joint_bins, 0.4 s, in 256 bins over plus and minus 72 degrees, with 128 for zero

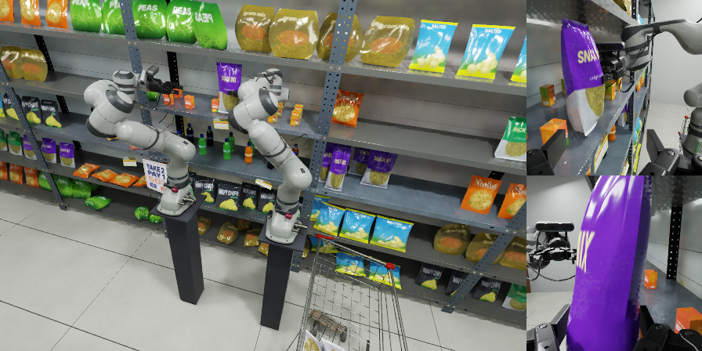R joints -54 -40 66 -128 123 88 -106, 443 164 924, 5 100 -6, 100 -5 -2, 73. L joints -19 -55 61 -133 -35 87 95, 303 413 930, 27 -95 -13, -96 -28 0, 85. Camera -1075 -414 1415, 81 18 -56, 26 -96 6

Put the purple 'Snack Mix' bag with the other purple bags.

144 119 116 116 130 127 131 207 128 128 128 128 128 128 128 246
